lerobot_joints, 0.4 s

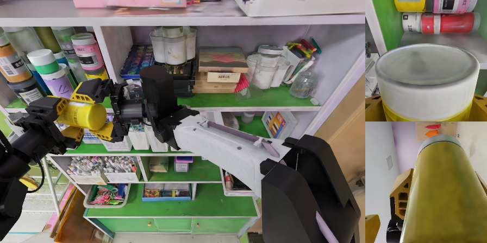R joints 39 123 102 20 -56 88, 363 233 365, -9 100 0, 1 0 -100, 94. L joints 21 67 39 26 35 -91, 381 285 350, 97 -24 -3, 4 2 100, 65. Camera 72 8 617, 73 0 -69, 0 -100 -1
{"right_j1.pos": 39.3, "right_j2.pos": 122.9, "right_j3.pos": 101.8, "right_j4.pos": 19.7, "right_j5.pos": -55.6, "right_j6.pos": 88.5, "right_grip.pos": 100, "left_j1.pos": 21.2, "left_j2.pos": 67.0, "left_j3.pos": 39.0, "left_j4.pos": 25.8, "left_j5.pos": 35.2, "left_j6.pos": -90.8, "left_grip.pos": 69}

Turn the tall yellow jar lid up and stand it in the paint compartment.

{"right_j1.pos": 36.4, "right_j2.pos": 119.8, "right_j3.pos": 95.9, "right_j4.pos": 21.2, "right_j5.pos": -58.1, "right_j6.pos": 88.8, "right_grip.pos": 100, "left_j1.pos": 21.4, "left_j2.pos": 66.4, "left_j3.pos": 39.1, "left_j4.pos": 25.6, "left_j5.pos": 36.3, "left_j6.pos": -90.2, "left_grip.pos": 56}
